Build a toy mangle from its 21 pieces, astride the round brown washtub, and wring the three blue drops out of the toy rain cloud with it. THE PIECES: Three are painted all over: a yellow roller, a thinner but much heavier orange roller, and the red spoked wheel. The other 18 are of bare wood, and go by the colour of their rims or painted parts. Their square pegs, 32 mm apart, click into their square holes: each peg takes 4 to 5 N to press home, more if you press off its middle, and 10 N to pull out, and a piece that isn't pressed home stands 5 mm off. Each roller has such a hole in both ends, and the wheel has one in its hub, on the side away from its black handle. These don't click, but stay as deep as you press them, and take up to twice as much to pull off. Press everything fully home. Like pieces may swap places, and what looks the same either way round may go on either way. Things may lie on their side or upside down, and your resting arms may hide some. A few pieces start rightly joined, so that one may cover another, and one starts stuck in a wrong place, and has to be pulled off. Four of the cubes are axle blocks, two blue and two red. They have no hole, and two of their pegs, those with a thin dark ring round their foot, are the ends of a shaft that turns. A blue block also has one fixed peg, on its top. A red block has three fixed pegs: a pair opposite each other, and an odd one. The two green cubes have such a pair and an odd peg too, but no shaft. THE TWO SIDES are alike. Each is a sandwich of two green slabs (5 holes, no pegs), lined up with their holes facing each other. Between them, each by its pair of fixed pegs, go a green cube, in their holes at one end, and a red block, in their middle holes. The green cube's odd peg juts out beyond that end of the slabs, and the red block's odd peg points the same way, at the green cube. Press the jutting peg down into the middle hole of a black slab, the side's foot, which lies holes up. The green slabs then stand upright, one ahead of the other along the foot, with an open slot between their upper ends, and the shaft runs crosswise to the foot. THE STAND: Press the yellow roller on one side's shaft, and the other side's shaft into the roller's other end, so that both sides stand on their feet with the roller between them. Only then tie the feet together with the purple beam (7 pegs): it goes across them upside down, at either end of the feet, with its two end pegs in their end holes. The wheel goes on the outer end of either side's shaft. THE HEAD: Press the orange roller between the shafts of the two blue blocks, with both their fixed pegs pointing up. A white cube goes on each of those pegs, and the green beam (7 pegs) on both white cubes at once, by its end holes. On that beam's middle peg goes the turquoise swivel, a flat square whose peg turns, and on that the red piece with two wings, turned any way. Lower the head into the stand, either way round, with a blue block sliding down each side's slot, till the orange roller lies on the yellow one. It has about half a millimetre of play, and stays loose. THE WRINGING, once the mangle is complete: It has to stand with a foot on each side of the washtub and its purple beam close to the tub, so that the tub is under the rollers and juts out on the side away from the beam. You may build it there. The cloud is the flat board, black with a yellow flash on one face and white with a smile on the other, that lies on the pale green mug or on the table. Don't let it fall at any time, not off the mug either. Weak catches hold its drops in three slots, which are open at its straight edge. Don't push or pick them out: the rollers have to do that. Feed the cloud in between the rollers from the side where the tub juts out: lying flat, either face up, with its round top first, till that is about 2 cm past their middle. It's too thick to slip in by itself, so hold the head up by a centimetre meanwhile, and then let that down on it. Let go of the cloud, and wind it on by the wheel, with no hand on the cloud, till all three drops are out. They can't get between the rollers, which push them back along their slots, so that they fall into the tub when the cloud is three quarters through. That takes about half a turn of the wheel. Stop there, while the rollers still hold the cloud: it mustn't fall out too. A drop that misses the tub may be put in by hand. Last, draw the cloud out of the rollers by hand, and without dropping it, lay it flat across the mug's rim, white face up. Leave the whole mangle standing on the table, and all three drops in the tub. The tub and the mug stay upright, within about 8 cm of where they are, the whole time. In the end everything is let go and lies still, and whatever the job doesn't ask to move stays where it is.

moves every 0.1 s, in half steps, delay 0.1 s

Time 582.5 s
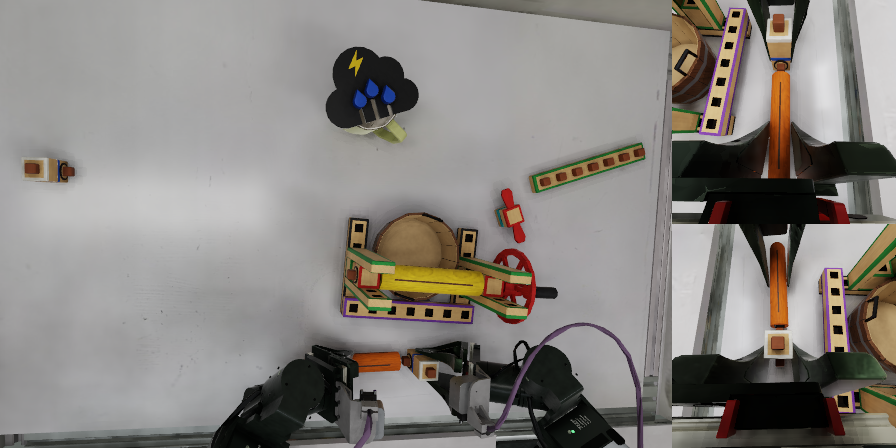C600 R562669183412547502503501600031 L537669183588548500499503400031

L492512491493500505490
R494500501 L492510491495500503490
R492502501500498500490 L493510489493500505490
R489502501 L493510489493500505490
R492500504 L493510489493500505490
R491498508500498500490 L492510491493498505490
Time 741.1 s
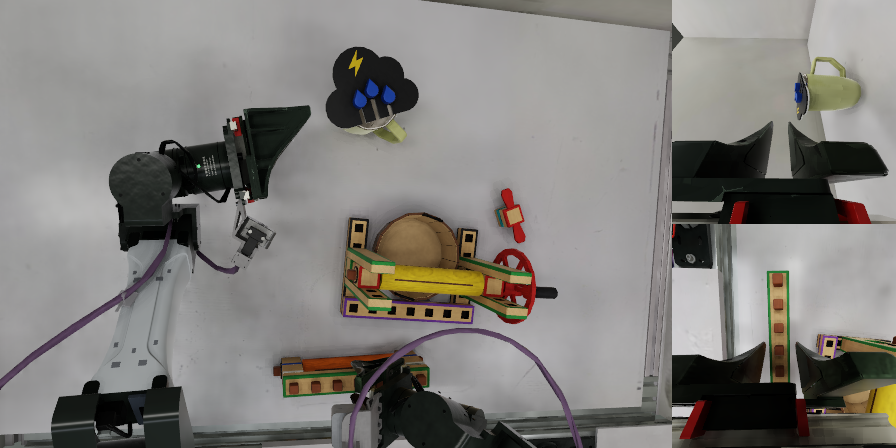C600 R532655182431573498499501600048 L513634274598500518500600502022

R522480502500500500500
R542454506500502500500
R564430511
R567408532501510496500
R559398551499514492500
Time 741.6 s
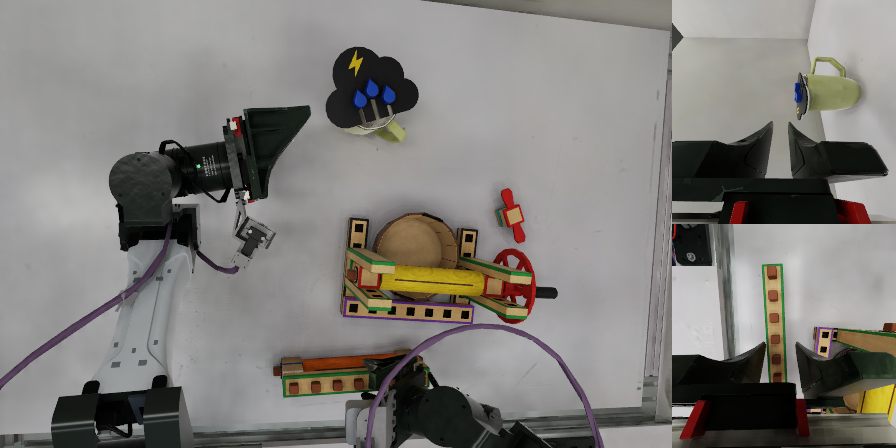C600 R537651185431573500502502600048 L513634274598500518500600502022

R549410566496520486500
R551434570490526481500
R558468565485528475500
R560494562480530471500
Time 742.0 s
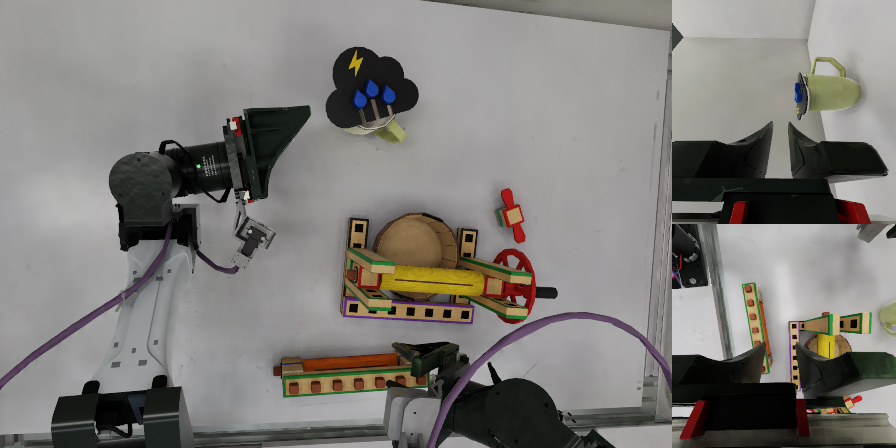C600 R540632198430571510513499599048 L513634274598500518500600502022

R556508546482526472500
R557504547485530475500
R559500551485532475500
R552498547487530479500
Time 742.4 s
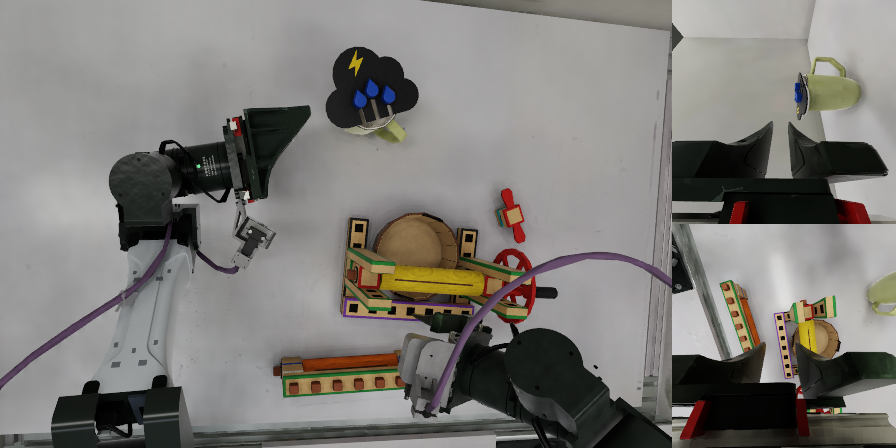C600 R546629208437577514525503597048 L513634274598500518500600502022

R558502555487532479500
R565508553485534477500
R559510545485530477500
R565512550485534477500
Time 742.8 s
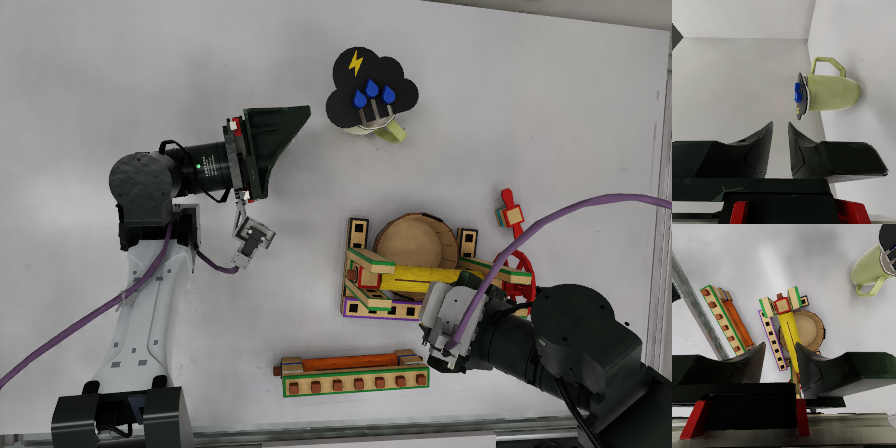C600 R551627219443580520539505592048 L513634274598500518500600502022

R570514550483536476500
R567516545485532477500
R576520546483536476500
R581526543482536475500
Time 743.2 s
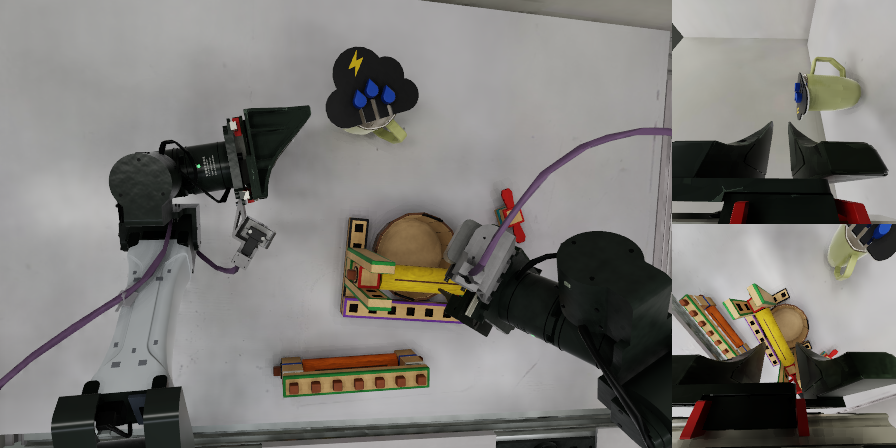C600 R558626230451584525552505585048 L513634274598500518500600502022

R576526539482534478500
R585532538481536476500
R590536535481538476500
R589536534481536476500
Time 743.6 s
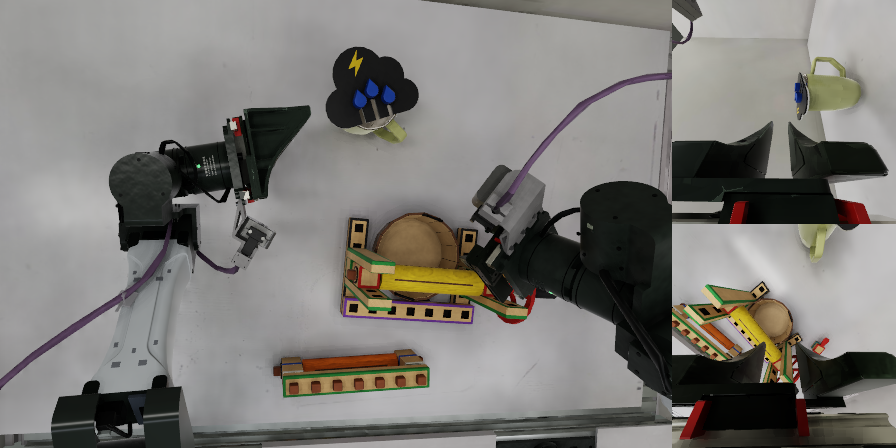C600 R567628239460588527565506576048 L513634274598500518500600502022

R592542529481538476500
R593546525479538475500
R593548519478536477500
R595552516476536475500
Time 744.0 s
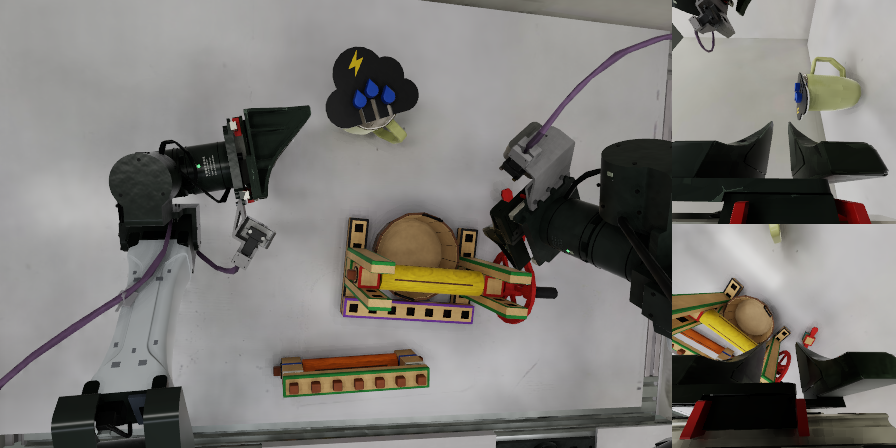C600 R578633247471591528577505563048 L513634274598500518500600502022

R596558509476536475500
R598562503473536476500
R573546493478526479500
R569548489480524481500
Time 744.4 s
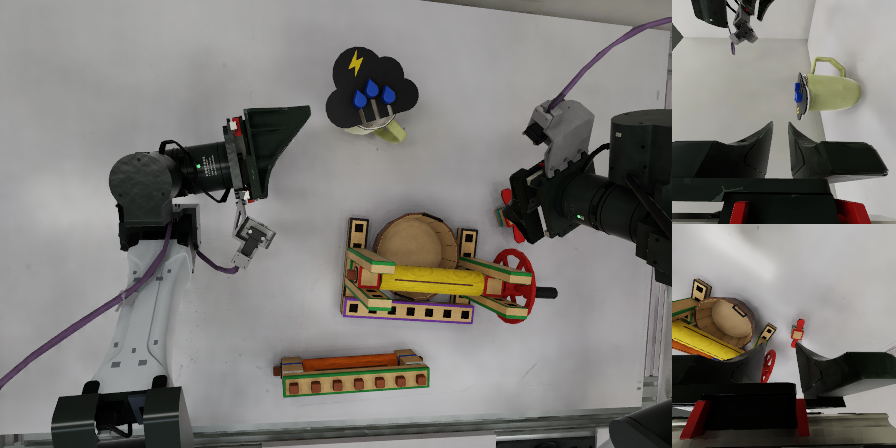C600 R590641252481595524587504549048 L513634274598500518500600502022

R568556480478522479500
R573566477474524478500
R566564479475522480500
R557566472476518483500
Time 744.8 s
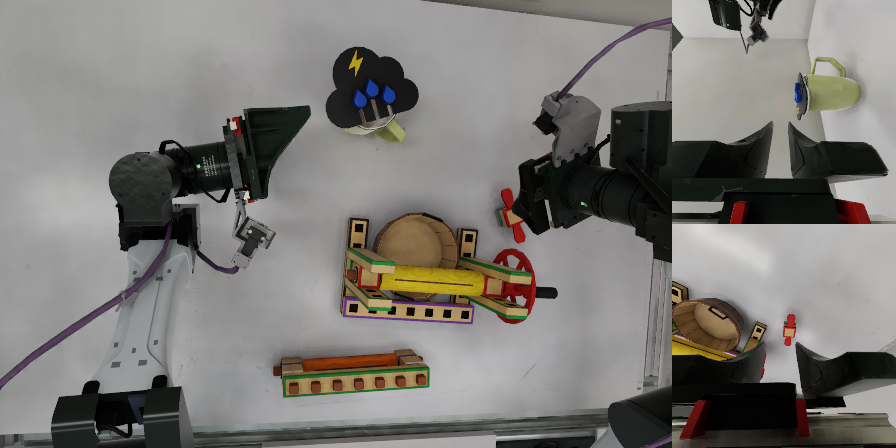C600 R597647253487597520591503541048 L513634274598500518500600502022

R544562461476512483500
R533556457479508485500
R524538468487506487500
R518522478493504489500
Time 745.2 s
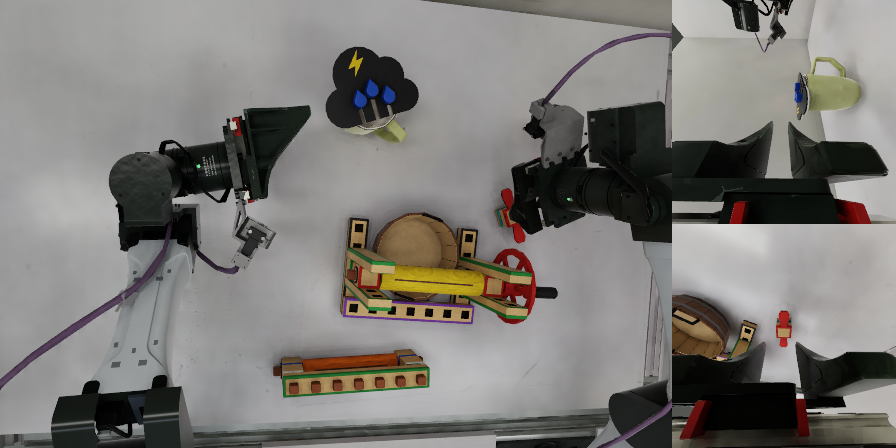C600 R601658249492599509593504536048 L513634274598500518500600502022

R513506485498504490500
R513496487502502491500
R511498486500502490500
R511500483499502492500
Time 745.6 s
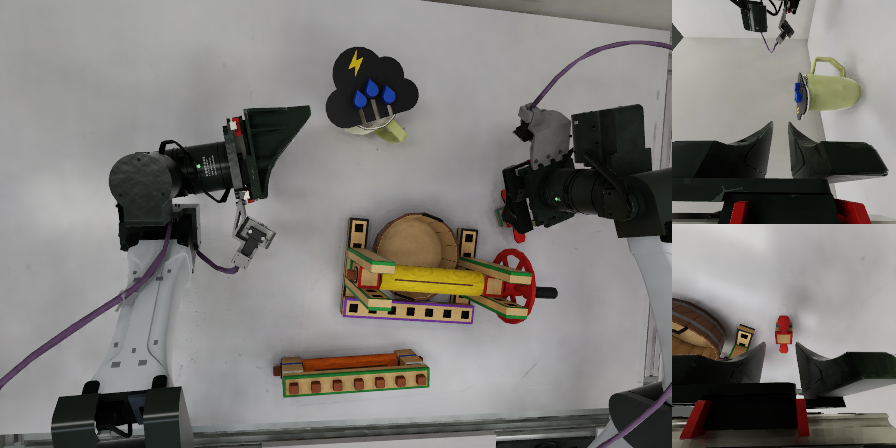C600 R601663248493600507594504535048 L513634274598500518500600502022

R510492488502502491500
R511490486502502491500
R510488485502502491500
R511480486502502491500
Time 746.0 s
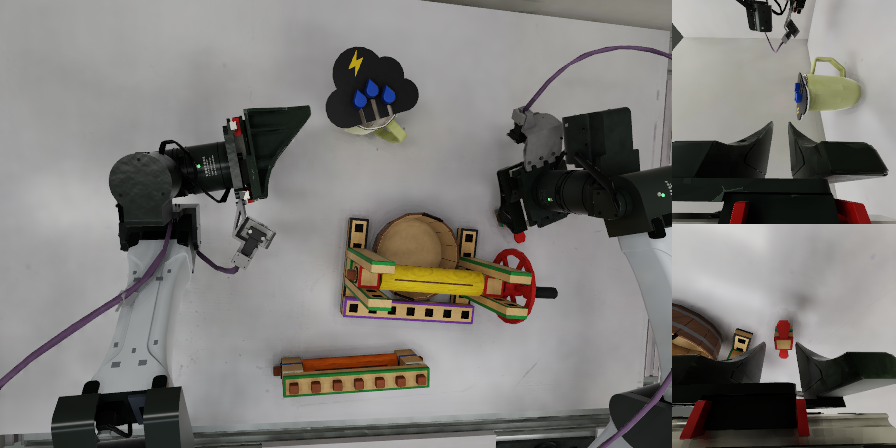C600 R602666248493600506594504534048 L513634274598500518500600502022

R513474487502502491500
R513470487502500491500
R513470485502500491500
R513472485502500491500
R513472485502500491500
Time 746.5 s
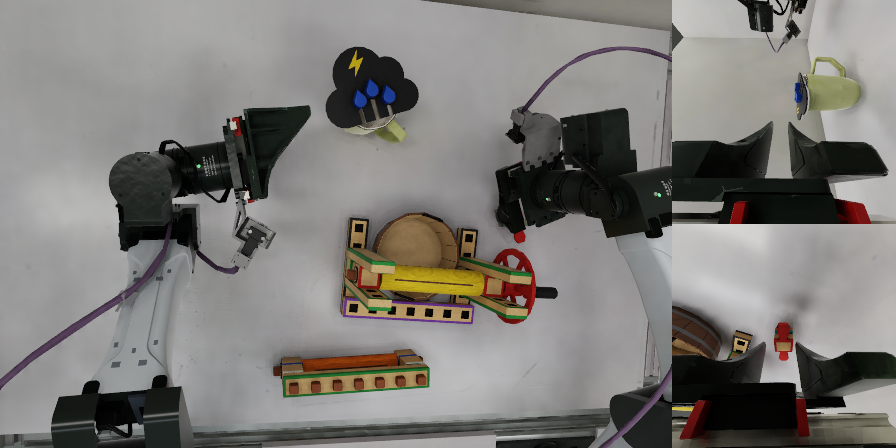C600 R601667248493600507594504534048 L513634274598500518500600502022

R513472485499500492500
R514474483499500492500
R514474483499500492500
R511474483499500492500
R511474483499500492500
R511474483499500492500
R514474483499500492500
R512474482499500492500
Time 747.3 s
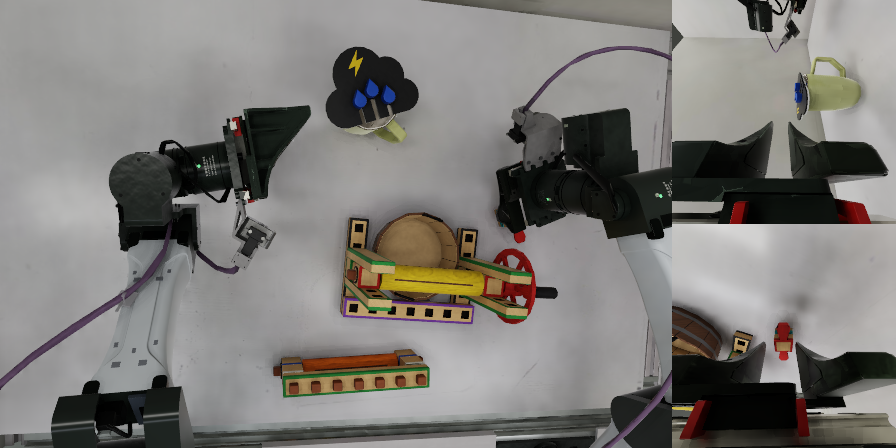C600 R602666248493600507594504534048 L513634274598500518500600502022

R511474483499500492500
R510478482498500493500
R511482480496500492500
R512482482496500492500
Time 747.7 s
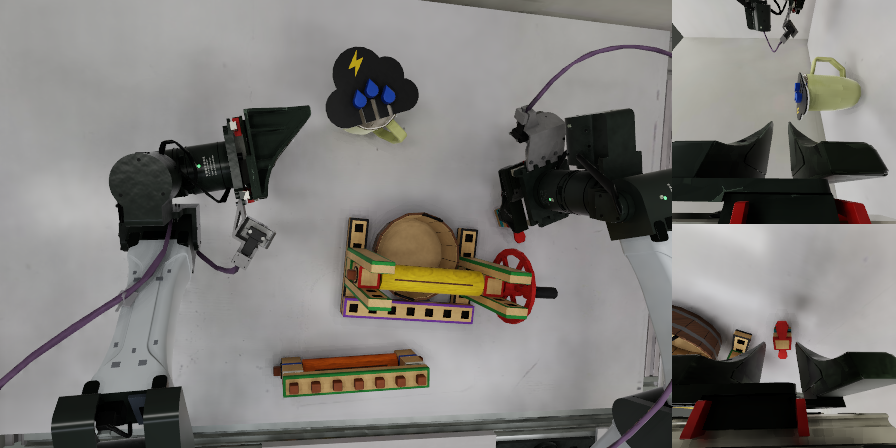C600 R602665249494599509594503534048 L513634274598500518500600502022

R512482482496500492500
R511482480495500493500
R510482482497500495500
R510482482497500495500
R510482482497500495500
R508482484497500495500
R508482484497500495500
R508482484497500495500
R507482482497500495500
R507482482497500495500
R507484485497500495500
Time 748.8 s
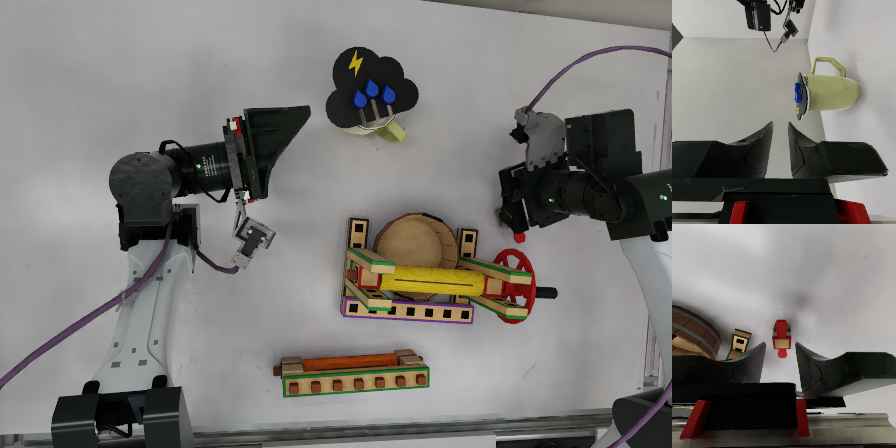C600 R602665248495600508594502534048 L513634274598500518500600502022

R509484486
R507484488
R507484488
R508484491
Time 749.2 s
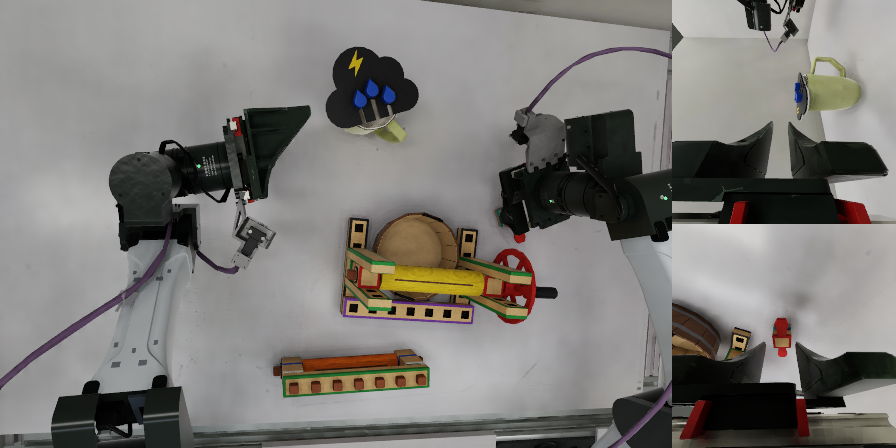C600 R602665247495600507594502534048 L513634274598500518500600502022

R508484491
R508484491
R506484489
R505484491
R508484491
R508484491
R508484491
R508484491
R508484491
R505484491
R504488493
R501496496
R501502496
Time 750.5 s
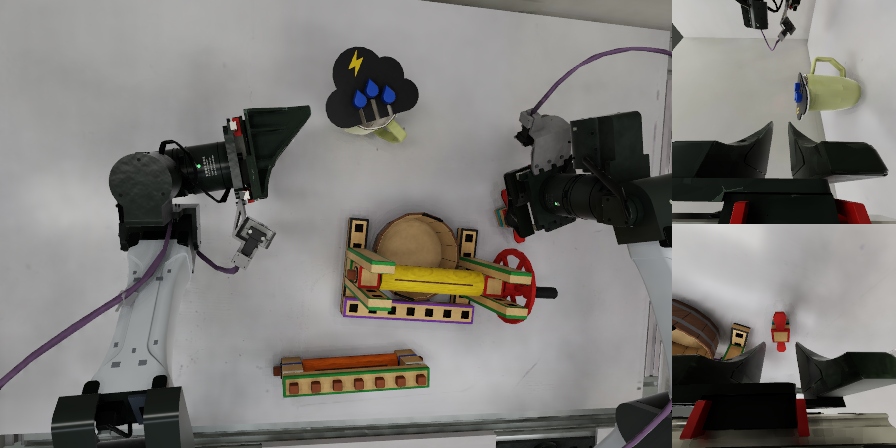C600 R603663247497600507594501534048 L513634274598500518500600502022

R500506497
R500506497
R500506497
R500506497
R500506497
R500506497
R500506497
R500506497
R500510497
R500514497
R505524497
R508536496
R508542499
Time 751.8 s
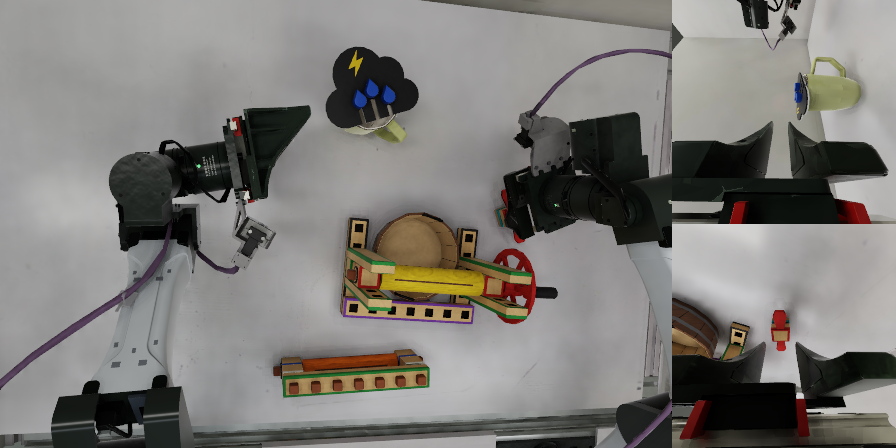C600 R604664246497600506594501534048 L513634274598500518500600502022

R503540505
R501530511506498502500
R500524513507498501500
R497520513507498501500
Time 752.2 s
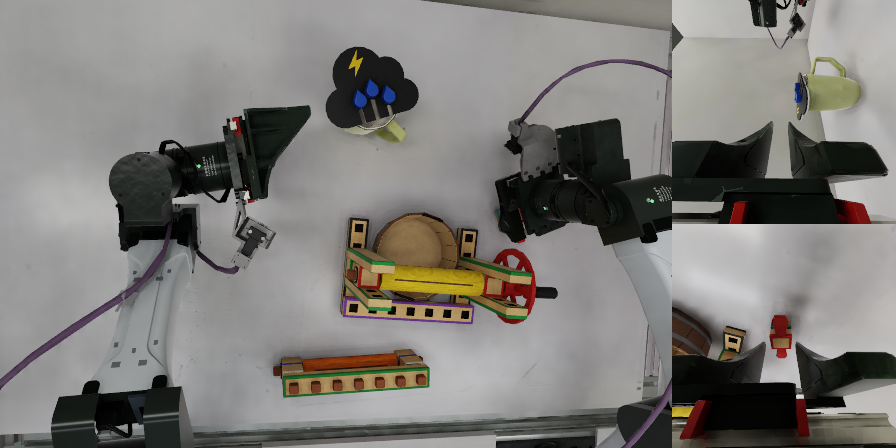C600 R604669244497600504594501534048 L513634274598500518500600502022

R495520512506498502500
R494520511504496501500
R495522509
R495524506
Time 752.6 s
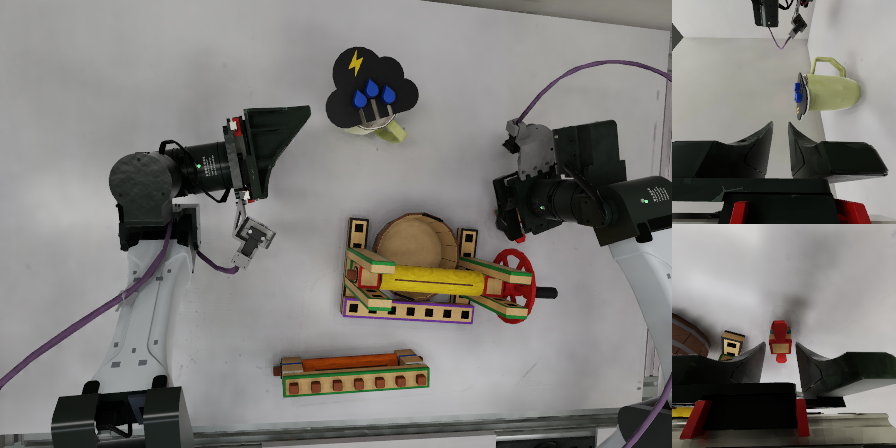C600 R604671245497600505594501534048 L513634274598500518500600502022

R497524503
R497522503
R499518504
R498514506
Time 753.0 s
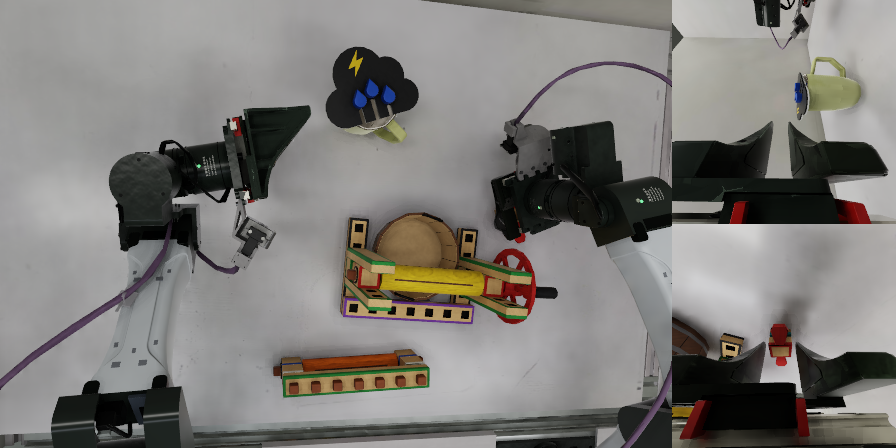C600 R604672245497600506594501534048 L513634274598500518500600502022

R499514504
R497514503
R497514503
R497514503
R497514503
R497514503
R499514502
R500512500
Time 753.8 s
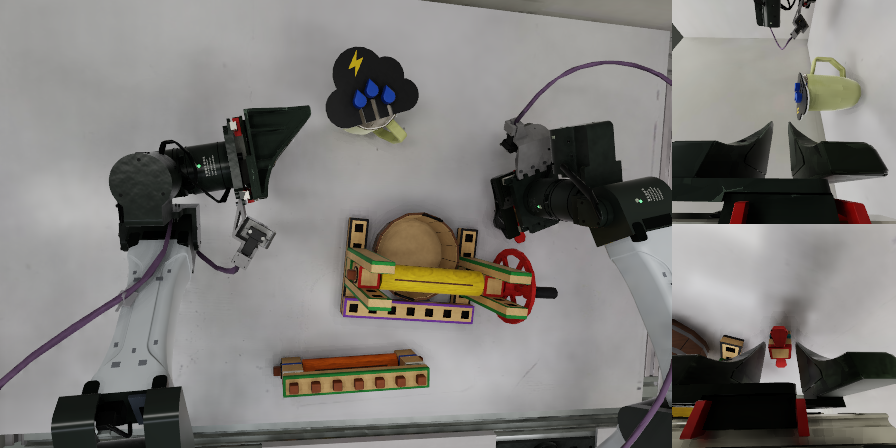C600 R604673245497600507594501534048 L513634274598500518500600502022

R500510500
R500506500
R498506499
R498506499
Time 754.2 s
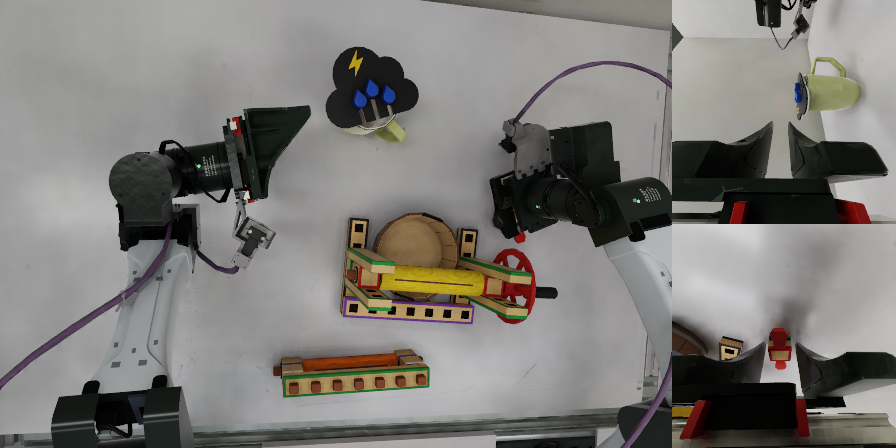C600 R604673246497600507594500535048 L513634274598500518500600502022

R498506499
R498506499
R498506499
R498506499
R498506499
R498506499
R498504499
R498506499500500500471
R498504499500500500471
R500504497500500500479
R500504497499500502490
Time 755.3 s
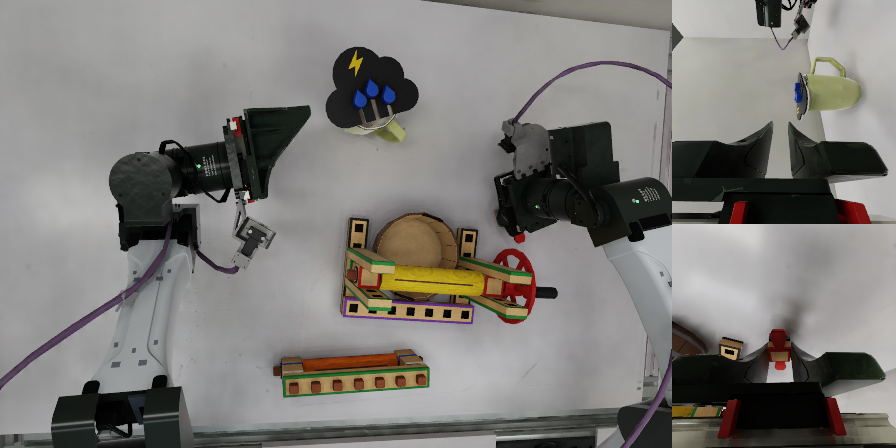C600 R604673246497600507594500535031 L513634274598500518500600502022

R500504497499500502490
R500504497500500500490
R500504497
R500504497
R500504497
R500504497
R500504497
R500504497
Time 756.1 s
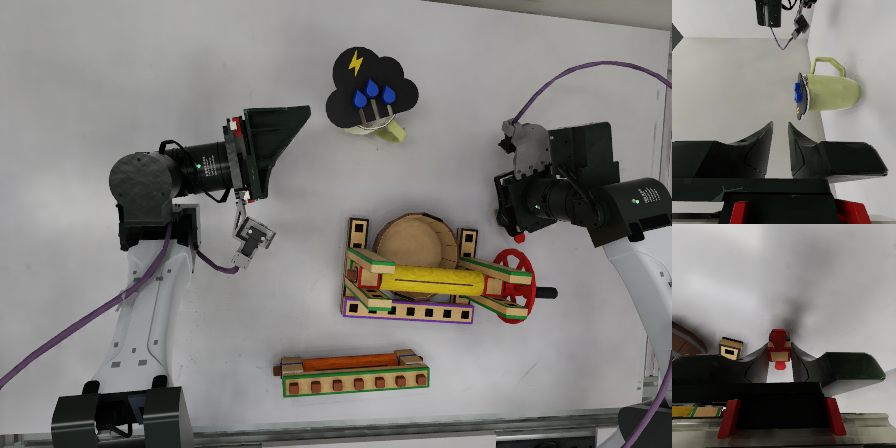C600 R604673246497600507594500535031 L513634274598500518500600502022

R500504497
R500504497
R500504497
R500504497
R500504497
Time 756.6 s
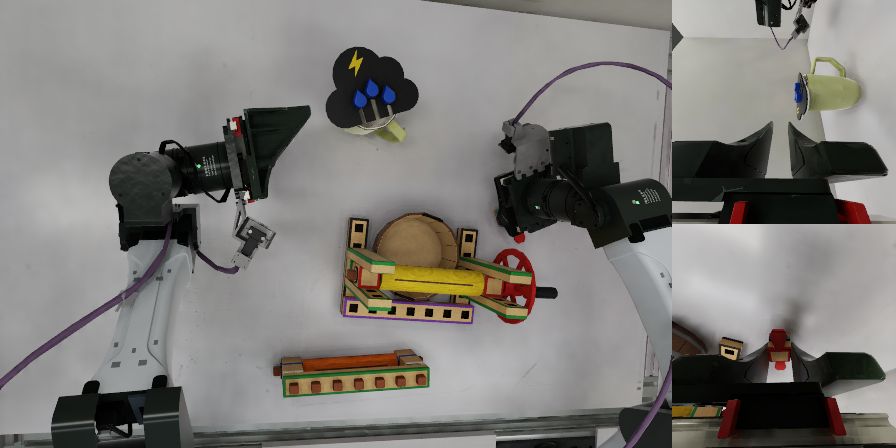C600 R604673246497600508594500535031 L513634274598500518500600502022

R500504497
R500504497
R506492499
R513480500497502500490
R520452504
R526422509500500500490
R525384523509492502490
R528364528516486503490
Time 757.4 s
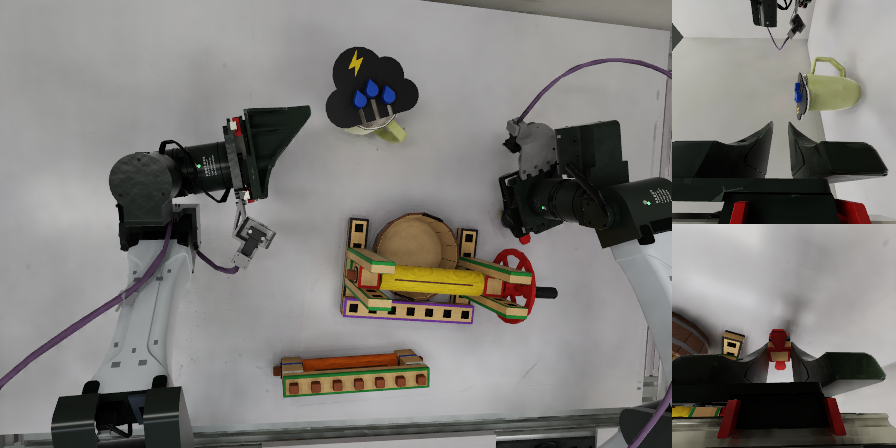C600 R604668246497600508593500536031 L513634274598500518500600502022

R513352513519476502490
R497344497520468501490
R473340473520462501490
R455330460523458501490
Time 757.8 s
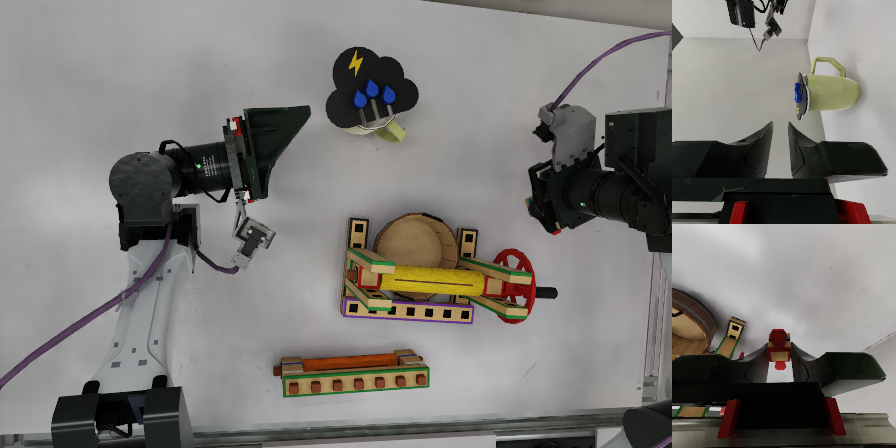C600 R606652251495599516589497545031 L513634274598500518500600502022

R459364461519468502490
R447378451516468503490
R442394442512468502490
R435408434509468502490
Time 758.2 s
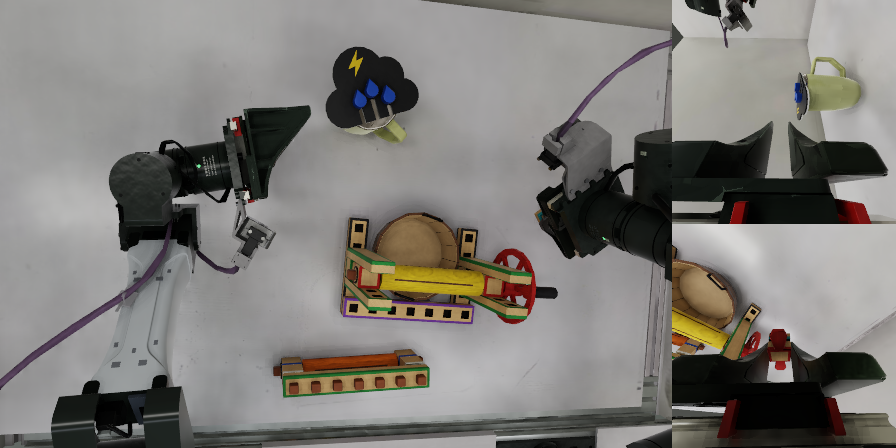C600 R597635245492597523579492560031 L513634274598500518500600502022

R431412433510468503490
R432416431509470505490
R462436448507480504490
R465456448502484501490
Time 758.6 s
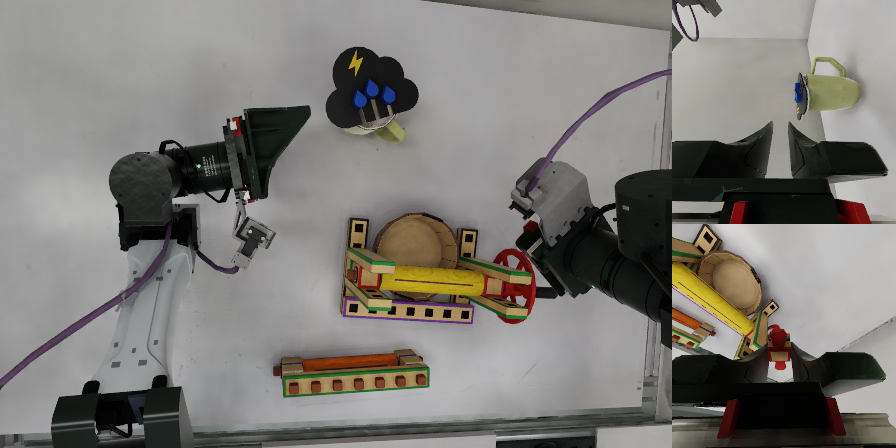C600 R585626237488596525568490573031 L513634274598500518500600502022

R460466444499482502490
R448468434497478500490
R460468444499482502490
R460468441499482502490
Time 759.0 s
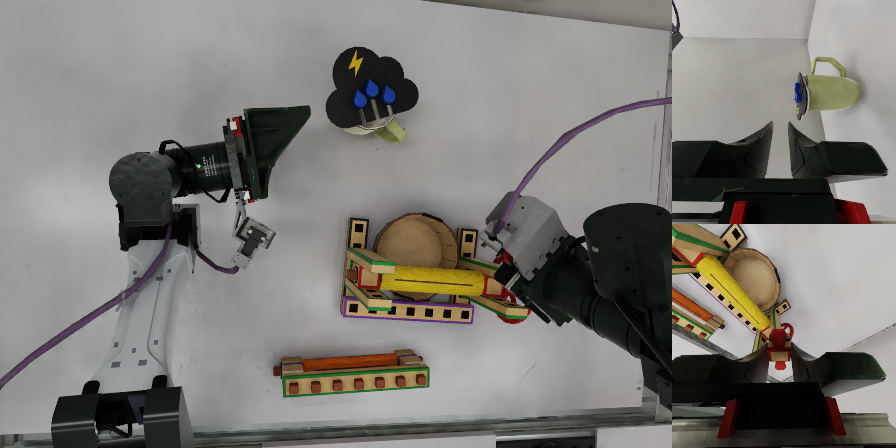C600 R577624230486597522560491580031 L513634274598500518500600502022

R461472440499484502490
R453476431497482500490
R463478444499486502490
R462480443497484500490
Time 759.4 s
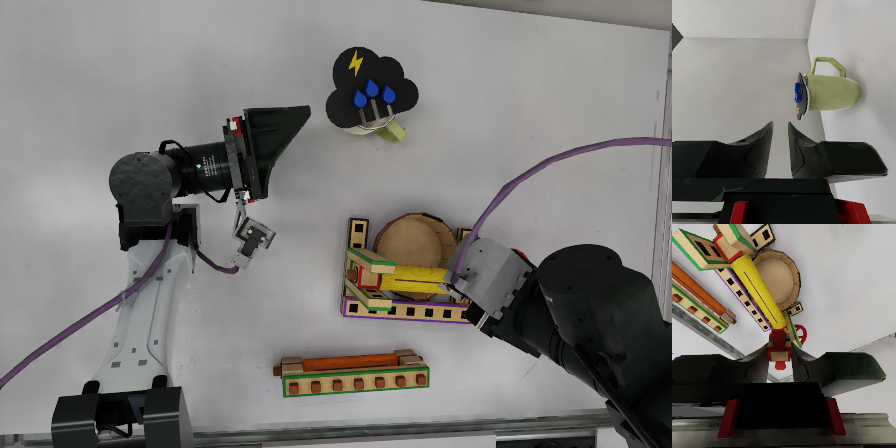C600 R569623221485597519551492586031 L513634274598500518500600502022

R466484441497486500490
R458488432496484499490
R468486445496488499490
R463488444497486500490
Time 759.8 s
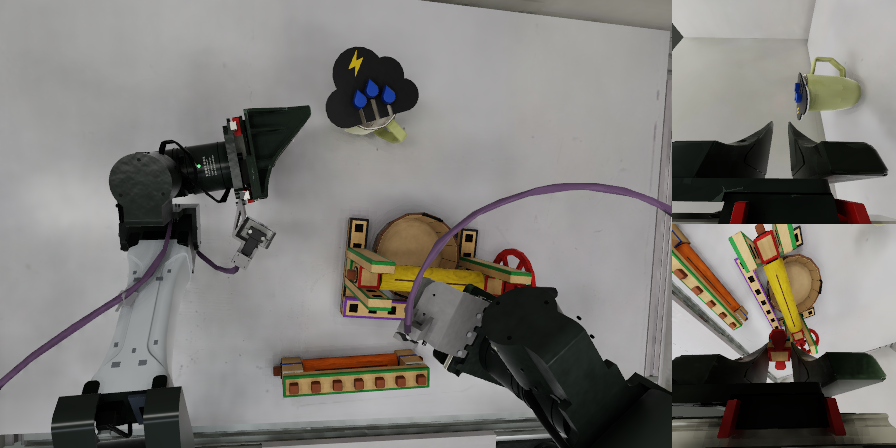C600 R562624212485598514541493591031 L513634274598500518500600502022

R466494444496488499490
R460500436495486496490
R468496451496490499490
R465500448497490497490
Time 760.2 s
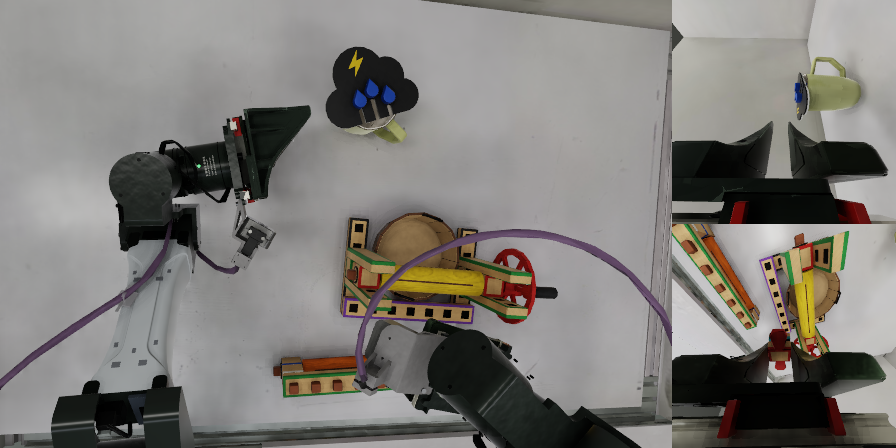C600 R554626204486598510530495595031 L513634274598500518500600502022

R467510449494490495490
R460520441494486492490
R467516452494490495490
R466530454492488491490
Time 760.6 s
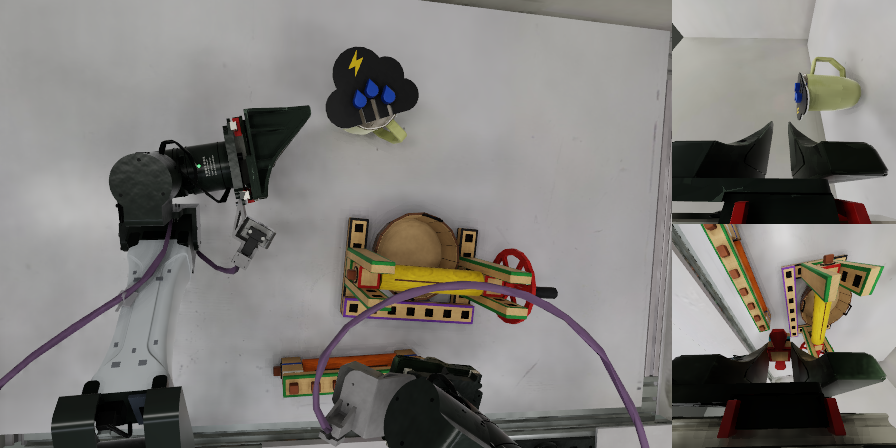C600 R548627195486599507521496598031 L513634274598500518500600502022

R463542460492488491490
R454554455492486488490
R462544464493490489490
R459546471495488493490
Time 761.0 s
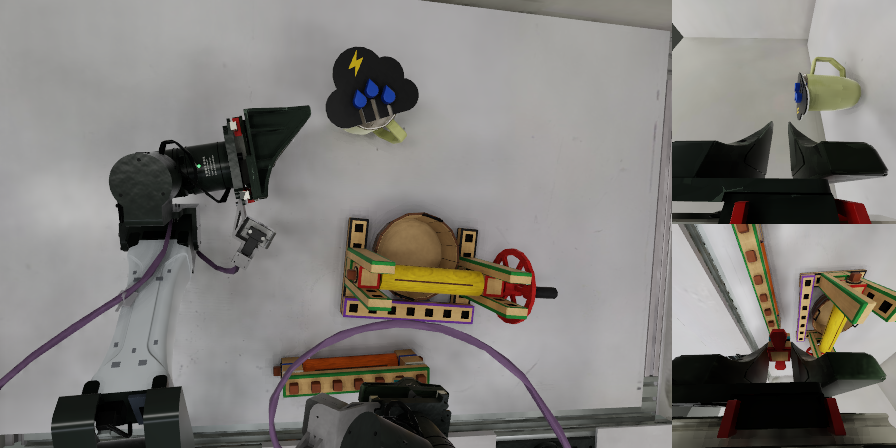C600 R542632187490599503511498599031 L513634274598500518500600502022

R464542484497492495490
R463542488498492496490
R468542489498492496490
R469540490498492496490
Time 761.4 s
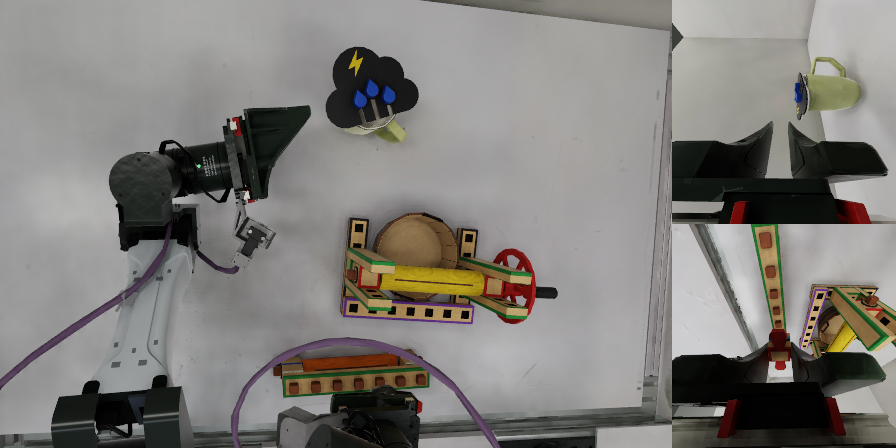C600 R537637183493600501505500600031 L513634274598500518500600502022

R477534497498494499490
R485532503
R491532505498496499490
R489528504
